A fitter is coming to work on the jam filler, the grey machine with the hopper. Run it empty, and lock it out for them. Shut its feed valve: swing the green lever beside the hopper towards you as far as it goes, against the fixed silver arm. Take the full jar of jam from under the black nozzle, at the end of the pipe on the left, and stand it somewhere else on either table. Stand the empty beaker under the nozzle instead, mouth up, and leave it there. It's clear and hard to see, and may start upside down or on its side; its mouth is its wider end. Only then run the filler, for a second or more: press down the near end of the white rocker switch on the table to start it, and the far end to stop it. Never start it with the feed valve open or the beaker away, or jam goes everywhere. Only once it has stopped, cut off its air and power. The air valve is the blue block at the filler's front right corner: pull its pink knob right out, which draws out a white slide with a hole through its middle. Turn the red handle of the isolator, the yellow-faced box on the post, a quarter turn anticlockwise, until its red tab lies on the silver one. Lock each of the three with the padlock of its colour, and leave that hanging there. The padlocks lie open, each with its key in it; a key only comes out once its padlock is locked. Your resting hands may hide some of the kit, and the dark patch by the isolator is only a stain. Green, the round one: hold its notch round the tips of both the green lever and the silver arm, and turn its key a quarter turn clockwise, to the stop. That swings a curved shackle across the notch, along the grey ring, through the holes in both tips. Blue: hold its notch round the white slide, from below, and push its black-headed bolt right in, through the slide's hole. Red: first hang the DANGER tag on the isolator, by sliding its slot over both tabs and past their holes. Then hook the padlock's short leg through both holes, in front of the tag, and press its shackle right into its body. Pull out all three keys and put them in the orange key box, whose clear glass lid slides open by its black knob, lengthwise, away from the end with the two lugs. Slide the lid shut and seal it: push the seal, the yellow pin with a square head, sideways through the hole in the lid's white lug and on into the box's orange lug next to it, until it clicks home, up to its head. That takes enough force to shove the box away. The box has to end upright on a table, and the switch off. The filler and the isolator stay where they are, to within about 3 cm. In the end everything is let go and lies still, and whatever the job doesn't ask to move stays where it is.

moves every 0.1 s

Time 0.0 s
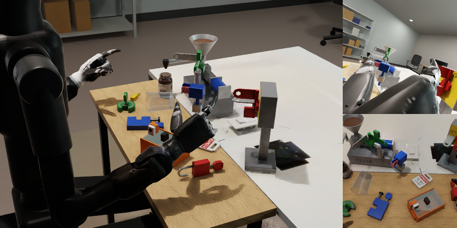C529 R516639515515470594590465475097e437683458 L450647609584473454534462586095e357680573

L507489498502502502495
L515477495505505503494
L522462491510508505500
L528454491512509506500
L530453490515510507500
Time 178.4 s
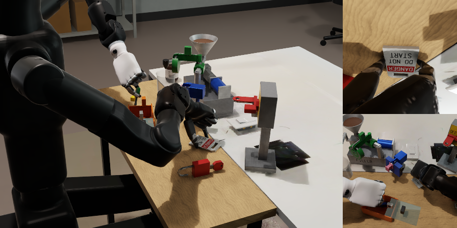C529 R524691548527594477552506585059e494650478 L473663578548586519513514402032e424578630

L498505495
L499503498
L499502499
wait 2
R501487500 L500513500
R501474500 L501526500
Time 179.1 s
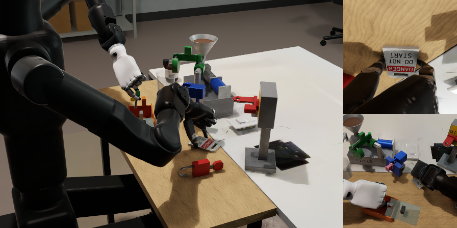C529 R523691547525594475552508585059e494649478 L473666577548586518514513402032e425581631

R502470497501498497490 L499531501
R505468496503496494490 L498530501
R502476486502494491490 L498527501e501529505
R500480480502491489490 L498524500e498529506
R499481476501490486490 L497515500500499502524
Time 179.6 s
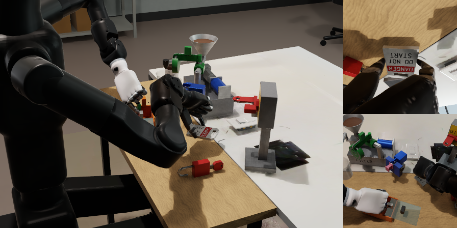C529 R521679543539590482543499590059e497646471 L473678577547586518514513402032e428593632

R500483472500490484490 L498507501500499502524
R498482476500491483490 L499502501500500500517
R498482479500492483490 L500501501500500500505
R495484485499493483490
R495485488499495482490
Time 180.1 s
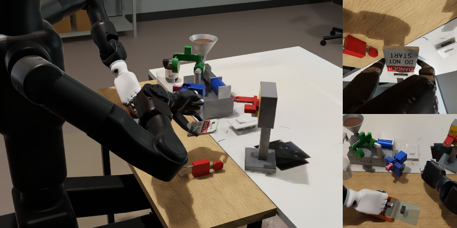C529 R520670535567573490527488595059e497646459 L473679577547586518514513402044e427594632

R493486495499495483490 L500488500e492496504
R491487499499495483490 L500476500e489487505
R493487502499497482490 L501470500
R493489503498498483490 L502469501
R495491505498498483490e485521506 L502473501
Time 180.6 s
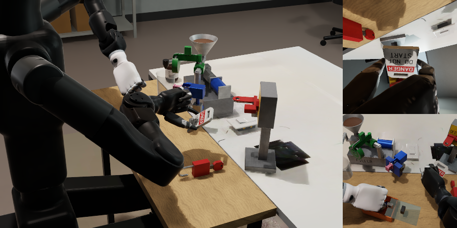C529 R518664534588546491518484597059e494649459 L473669577546587518514513402044e424588633

R497491506497499483490e482523505 L502477501
R499497505497501485490 L501483500
R502496506497501484490 L500487500
R507494505496500483490 L499493500
R511493505495500483490e493508502 L500497500
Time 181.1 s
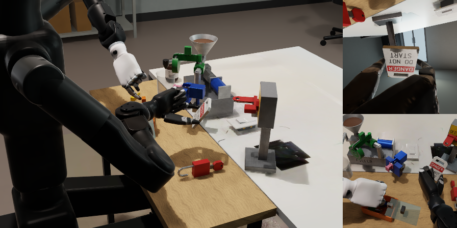C529 R520660536598516488514485598059e490656462 L473663577547586519515513402044e422583633

R516493502494502482490e494506501
R517497499494503484490
R520497498493503484490
R522495498494503483490
R522494499494503485490
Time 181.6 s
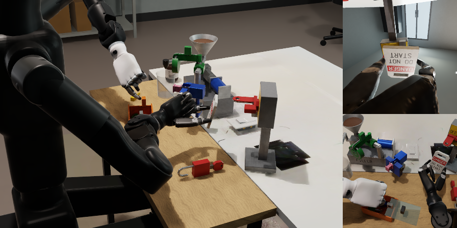C529 R529660535597486482517492598059e489657462 L473663577547587518514513402044e422583633

R519495500494502489490
R516494501496502491490
R513493501497501492490
R508494501499500495490e511488505
R506494501499500496490e511487505
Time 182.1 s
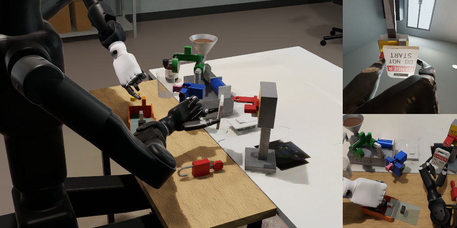C529 R534661535595474481519498598059e491654464 L473663577547587518514513402044e422583633

R509491502499500495490
R511492500499501495490
R510493499498501495490
R509494500498501495490
R506494501499500496490
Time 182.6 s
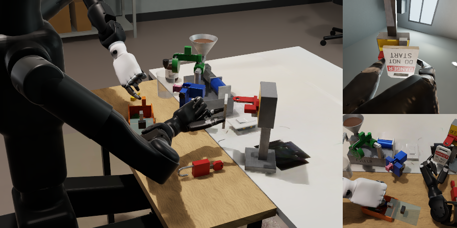C529 R538660534592467479522500598059e493652465 L473663577547587518514513402044e422583633

R503494501e505493503
R501494502e505493502
R502493501
R503494500
R502495500
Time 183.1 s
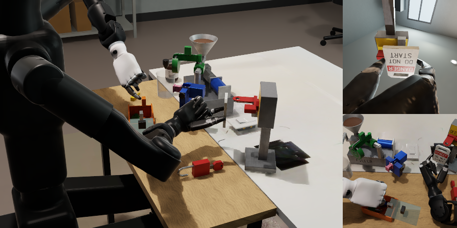C529 R538659535592465481521500598059e494651466 L473663577547587518514513402044e422583633

R501496500
R501498500
hold
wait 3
R504498498500501500490
R507496496500502500490
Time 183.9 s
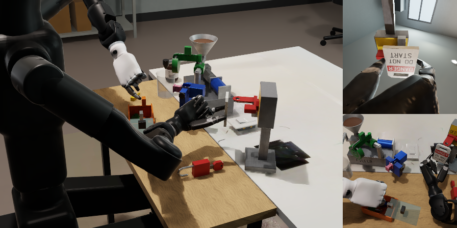C529 R539659535592465480521500598059e494651466 L473663577547587518514513402044e422583633

R506496496
R506498498
R506499499
R505499500
R504500500
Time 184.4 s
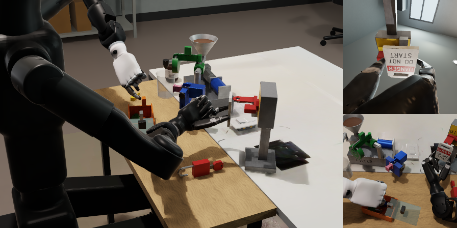C529 R541658533591465479523500597059e495649466 L473663577547587518514513402045e422583633

R504501501
R504502501e503496503
R503502501e503496503
R502500502
R502501500
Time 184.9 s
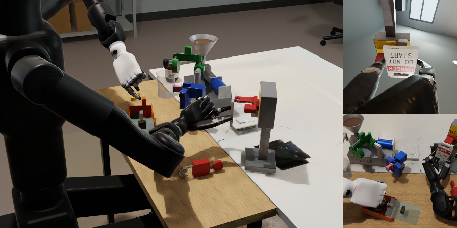C529 R543658534591465479522499597059e496648466 L473663577547587518514513402045e422583633

R502501501
R501501501
hold
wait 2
R504500500
R508500498
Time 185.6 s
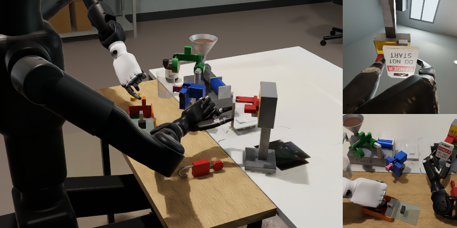C529 R544658533591465479523499597059e496648466 L473663577547587518514513402045e422583633

R511499498
R513500497
R513500497
R511501497
R509501497
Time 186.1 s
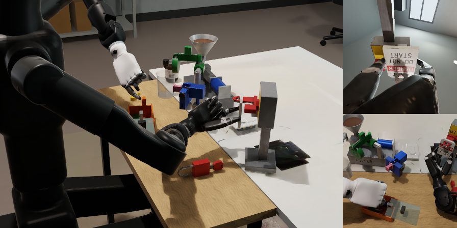C529 R549658533591465479522499598059e497647466 L473663577547587518514513402045e422583633

R509501497e504494502
R509501497e504493502
R509500497
R506500498
R504500498
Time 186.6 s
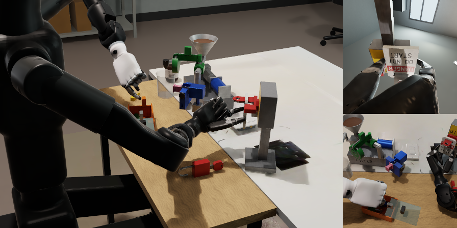C529 R553658532591465479522499598059e498645467 L473663577547587518514513402045e422583633

R502500498
R502500498
R501500498
R501500498
hold
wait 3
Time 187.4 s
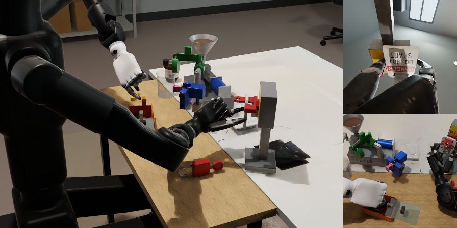C529 R553658532591465479522499598059e498645467 L473663577547587518514513402045e422583633

R500500500500500500527
R500500500500500500527
R500500500500500500519
R500500501500500500505
hold
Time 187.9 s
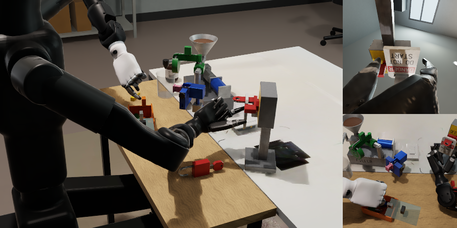C529 R553659532591465479522500597075e498645466 L473663577547587518514513402045e422583633

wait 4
R485500503
R471501506
R463502508
R461504508
R472497505502499502500
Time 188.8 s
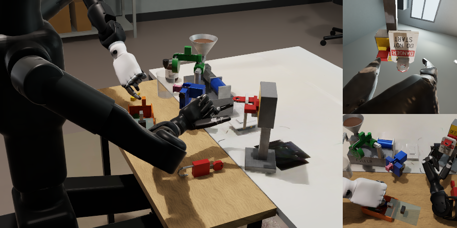C529 R541657534591465478523499597076e497647467 L473663577547587518514513402045e422583633

R483491502503499503500
R496478499504498504500
R504469497505497505500e507488486
R511460494506498504500e509484483 L504498493501500499496
R512462492506498505500 L509496487503501498500
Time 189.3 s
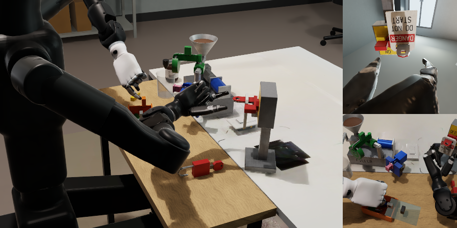C529 R539646534595476479520494598076e499643463 L474663576547586520515514402045e423583632

R512461493506497505500 L511495481503502498500
R508472495504498502500 L508496486
R509471495504498501500 L511497483503501497500
R511469494506497504500 L517497477504500496500
R512461492508497504500e505484486 L520496468504502496500
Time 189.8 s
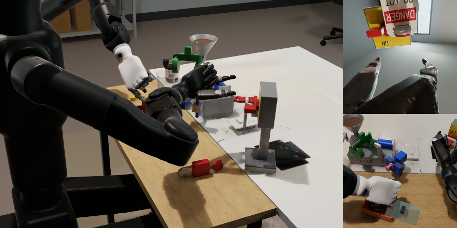C529 R544632531597486482516486598076e503634458 L480661568551583524515519403045e432582626

R509470494506499502500e503491491 L512498478502502497500
R509475492506499503500 L512499478501501497500e518508487
R512472492507497505500 L516500475502499496500
R515462489510497504500 L518502466502501496500
R511471491506498501500 L510503476
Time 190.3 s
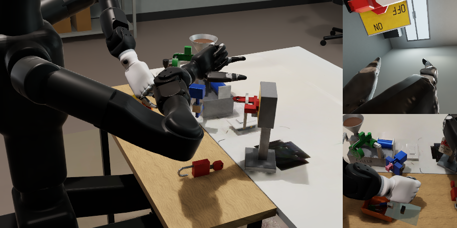C529 R550618528599496485514475596076e505627453 L488660555557578526514522404045e443584617

R512476491506498500500 L509504476500500498500
R515477490508497502500 L514505472500498497500
R519474486508498502500 L514506465499500497500e522521478
R519476486507499501500 L513507464499500497500e520526479
R518479488506499500500 L513509465498499497500
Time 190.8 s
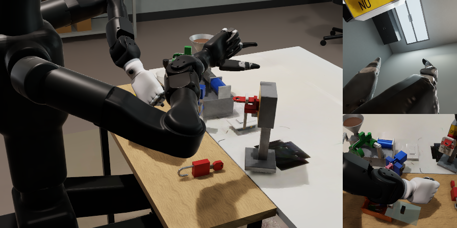C529 R557609525599502490510464593076e505621447 L495661542560575528518521404045e452591607

R517482489506499500500 L513510464498499497500
R515486490505499500500 L513510464497499497500
R513490491504499500500 L513511464497498497500e514531476
R512493492503499500500 L513512465497498497500e511535477
R510495493503500500500 L512515465495497499500
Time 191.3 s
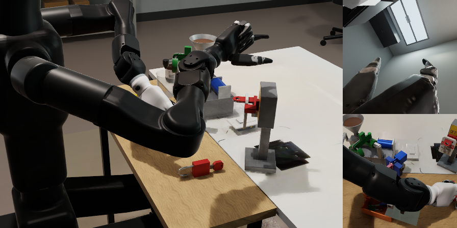C529 R563603521600503493508457590076e505619444 L503666526564572527523515404045e460604595

R508497494 L512517466495497500500
R506498496502500499500 L513516468495497499500
R503498498e498506499 L514517469494496499500e503537477
R501500499 L513517473494496500500e500538480
R500502500 L509519478494496502500
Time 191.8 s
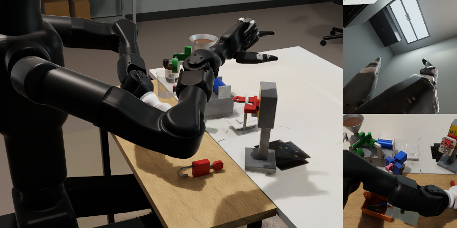C529 R565601519600502492508455589076e505619444 L510672512563574524529506405045e462617584

R500503501 L508515482496497502500
L505508488497498501500
L504507491e497516493
L504509492498499501500e496518494
L503511493497498502500
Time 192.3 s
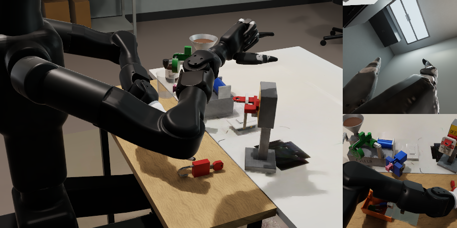C529 R565602520600502492508455589076e505620444 L514677508561576523532503405045e462624579

L503509493497499501500
L503507494
L503506495499499500500
L503506495498499500500
L503506494
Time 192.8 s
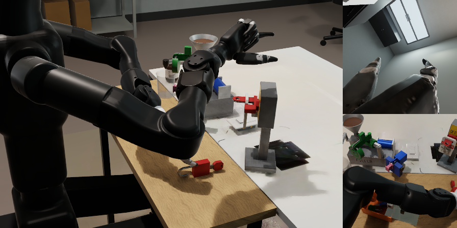C529 R565602520600502492508455589076e505620444 L515680505560577522534501406045e461627577

L501504497
L500502498
hold
hold
hold
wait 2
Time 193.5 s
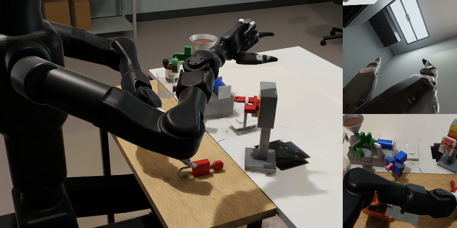C529 R565602520600502492508455589076e505620444 L515680505560577522534500406045e461628576

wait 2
L505506502
L509511503
L508513505
L506511504
L504510502
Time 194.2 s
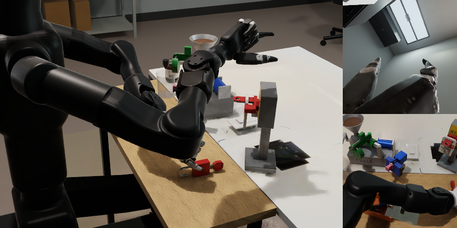C529 R565602520600502492508455589076e505620444 L519684506561577521534499406045e460630575

L504509502
L502506501
L502505502
L503506502
L503507502
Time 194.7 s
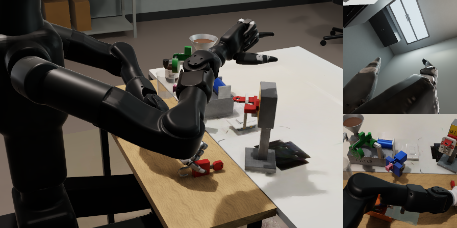C529 R565602520600502492508455589076e505620444 L521687507561577521534499406045e460632574

L502506502
L500504501501500500460
L499503500501500500460
L499502500501500501487
L499502500501500501487
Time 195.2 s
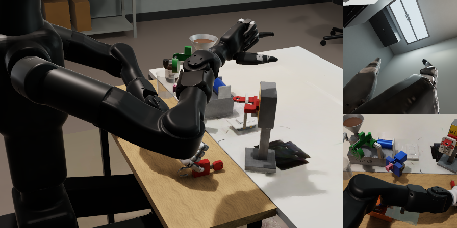C529 R565602520600502492508455589076e505620444 L522688507561576521534499406019e460632574

L499501500501500501487
hold
Le498504501
Le498505501
L499502501
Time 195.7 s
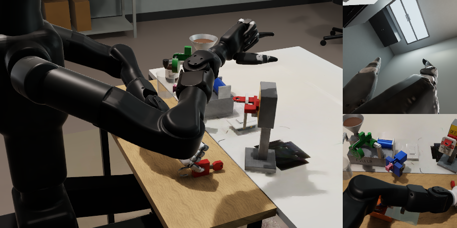C529 R565602520600502492508455589076e505620444 L522688507560577522534500406019e460633574

hold
hold
L500488501
L500475501500499500490
L499469505498497500490
L501466509496495499490
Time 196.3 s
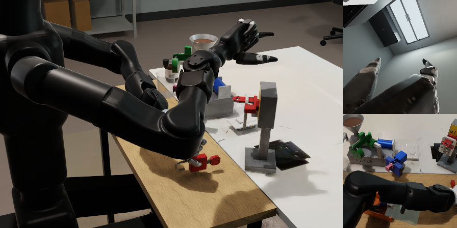C529 R565602520600502492508455589076e505620444 L520682508558578523536501407019e460630576

L498470517494491502490
L497472521491488503490
L500473524488486504490
L502476526487486504490
L506479528486486504490
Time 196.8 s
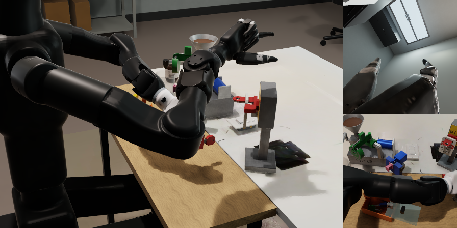C529 R565602520600502492508455589076e505620444 L518671518547586520555489417019e458629587

L508481529486486505490e487514522
L511482530486486504490e486517519
L512485529484486505490
L513487529484486505490
L516486530485486504490
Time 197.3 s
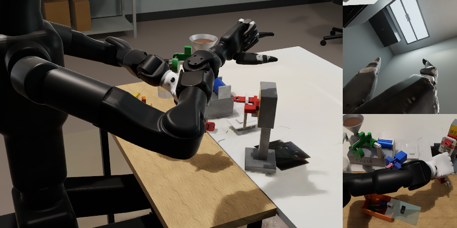C529 R565602520600502492508455589076e505620444 L522664531534594507574478436019e453634595

L517487529485487504490
L517487527484487504490e490514506
L517488525484487504490e491516502
L515491523484487505490
L513492518484488505490
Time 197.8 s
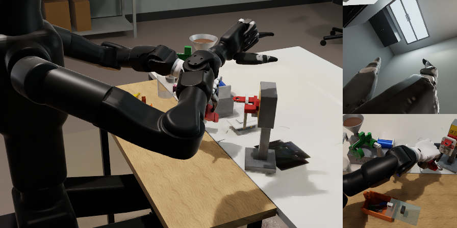C529 R565602520600502492508455589076e505620444 L529660543526596488587471460019e449639598

L514491515484489505490
L514491514484489505490
L515490513484488504490e498512490
L513490510483488504490e499514486
L511493506483489505490
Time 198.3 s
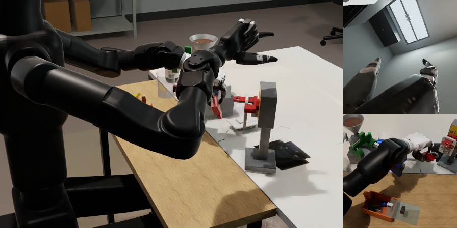C529 R565602520600502492508455589076e505620444 L535657548521592466595472486019e448643594

L511494504483489506490
L511493504483489506490
L511493502484489506490
L510494501484489506490e503509477
L509494498483490506490e503510474
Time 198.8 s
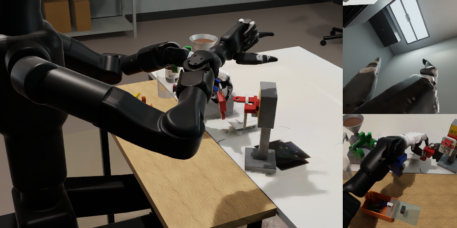C529 R565602520600502492508455589076e505620444 L540656550520582446598483510019e449646588

L509495495482490506490
L506496498490494504490
L505495498491495503490
L506495498489494504490e503503479
L507496497489494504490e503504476
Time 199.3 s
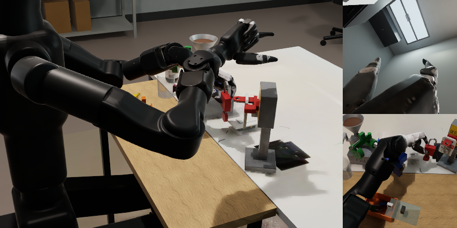C529 R565602520600502492508455589076e505620444 L543656549521572433597495524019e451648580

L506495493488494503490
L506496495489494504490
L504497499493496502490
L503496501497498500490
L502495501
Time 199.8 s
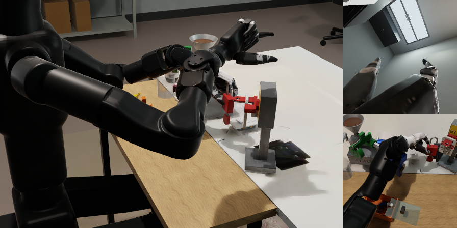C529 R565602520600502492508455589076e505620444 L544656547521565427596502530019e451649575

L502495501
L502496501
L502496501
L501496501
L501497500
L501498500
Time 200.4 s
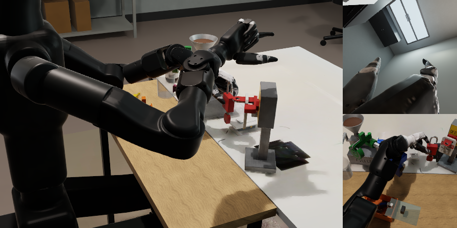C529 R565602520600502492508455589076e505620444 L544655548522564427595502530019e451648575

hold
hold
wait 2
L502499496499499500490
L504498491498498499490
L505498487
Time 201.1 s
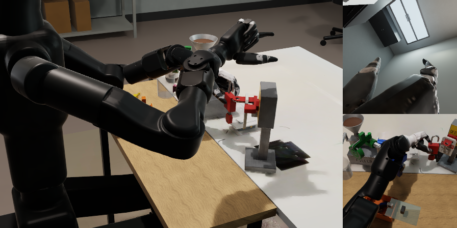C529 R565602520600502492508455589076e505620444 L545655546524563426595501532019e452648573

L504498487499499499490
L503498493e501502482
L502500494e500502482
L500501489
L499502492
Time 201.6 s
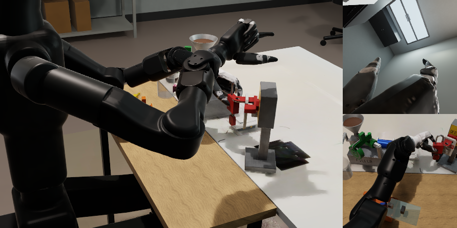C529 R565602520600502492508455589076e505620444 L547654542526561425594501533019e452648567

L501502495
L502502495
L501501495
L501500495e501499488
L502500495e501499486
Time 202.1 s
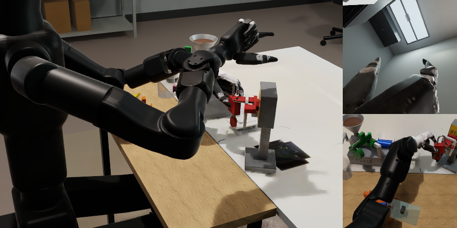C529 R565602520600502492508455589076e505620444 L548654540526562426594501534019e453648564

L501499492
L500500495
hold
hold
hold
L499504499
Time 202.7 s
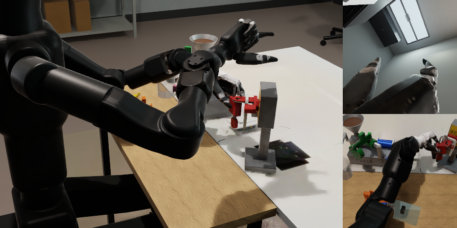C529 R565602520600502492508455589076e505620444 L548654538526561425594501533019e453647562

L498505498
L498508498
L498509499
L499510500
L499510501
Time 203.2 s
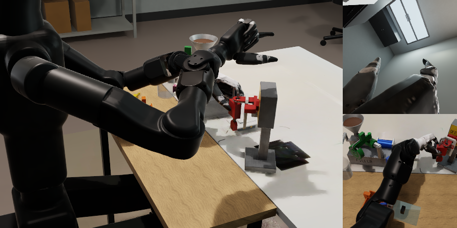C529 R565602520600502492508455589076e505620444 L548656538526561425594501533019e452648561

L500506500
L500503500e499501495
hold
L499502499
L499502500
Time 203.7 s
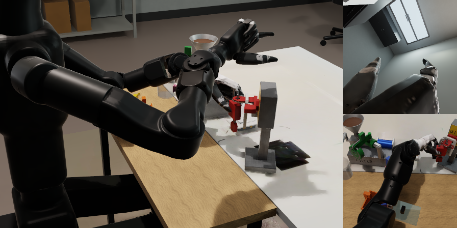C529 R565602520600502492508455589076e505620444 L548657538526561425594500533019e452648560

L499502500
L499502500
hold
hold
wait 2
R495508504496496502460
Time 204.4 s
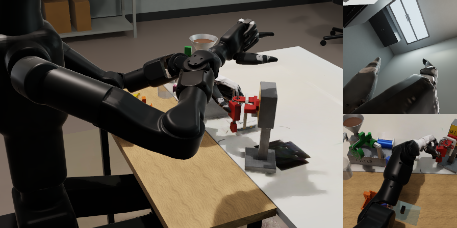C529 R565602520600502493507456589067e505620443 L548658538526562426594501533019e452649560

R490516509493493503460
R486523512490490504460
R485529513488488505464
R490520507492493503480
R490519507492493503500
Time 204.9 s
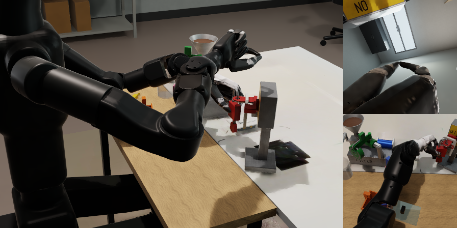C529 R559612526599508508494469595000e504619441 L548657538526562426594501533019e452649560

R486525513489489504500
R489518509492492503500
R491517508492493503500
R487524512489490504500
R491518509492492503500
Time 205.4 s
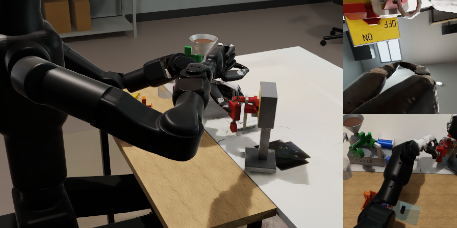C529 R553624532596518523480484597000e504618440 L548657538526562426594501533019e452649560

R492515508494493502500
R491517510493492502500
R490518510492492503500
R493514507494495502500
R495511505497497501500
